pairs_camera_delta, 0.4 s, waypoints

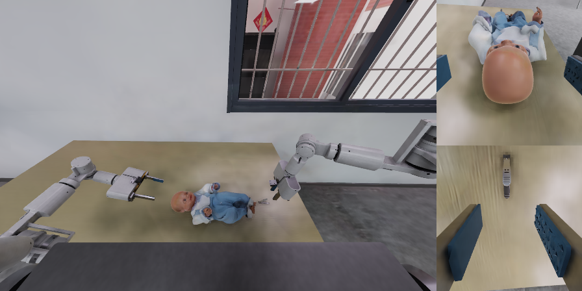R 303 261 663, -8 76 64, 9 -64 76, 44. L -317 224 630, 95 28 16, -4 59 -80, 94. Base. Camera 739, -1 -77 -64

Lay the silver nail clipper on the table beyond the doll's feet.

R: position x=+55 y=-47 z=-39 grip=+1 | L: position x=+0 y=+0 z=+0 rotation rx=+0.0 ry=-0.1 rz=+0.0 | base forward=+0 left=+0 turn_left=+0.0
